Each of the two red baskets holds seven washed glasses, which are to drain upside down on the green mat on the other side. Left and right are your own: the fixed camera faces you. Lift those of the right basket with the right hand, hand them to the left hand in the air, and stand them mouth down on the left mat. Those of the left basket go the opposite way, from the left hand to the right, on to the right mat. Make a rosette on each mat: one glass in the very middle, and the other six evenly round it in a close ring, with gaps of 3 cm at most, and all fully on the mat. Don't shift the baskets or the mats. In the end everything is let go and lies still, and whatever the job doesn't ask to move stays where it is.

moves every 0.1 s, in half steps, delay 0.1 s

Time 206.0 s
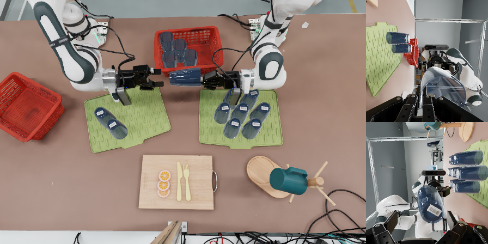C569 R481689369600501500499600502090e375601443 L509700371400501502499400498007e605603435

R495490504 L495474489497498508493
R495490504 L497486498
R496490502 L497494500
R496492502 L498498503
R497496500
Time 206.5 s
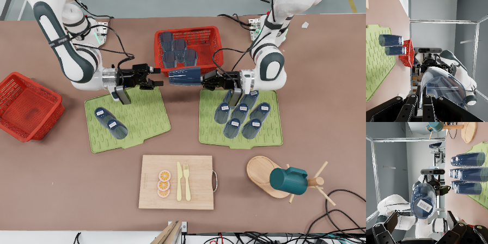C569 R480688369600500499500600500090e375601444 L508696369400497501503400499007e606603435

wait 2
R500504497
R500504497
R512504494
R525504493
R546506492501500498500
R566510491501500498500
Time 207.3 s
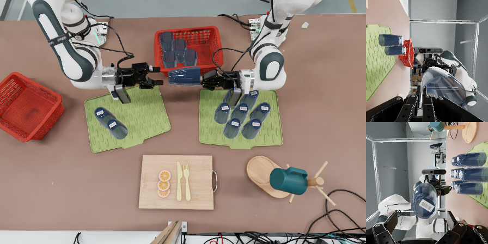C569 R480687370600499498501600500090e375601445 L508695369400496501504400499007e605603435

R578512488
R583516484498500499500
R579518481
R571522478
R559522477
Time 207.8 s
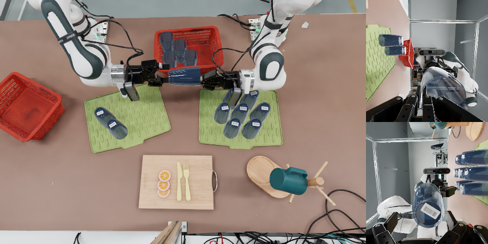C569 R490685371600498497502600501090e377602445 L508696369400497501503400500007e605603435

R552522476
R541520478
R533520479
R526520482
R523520482
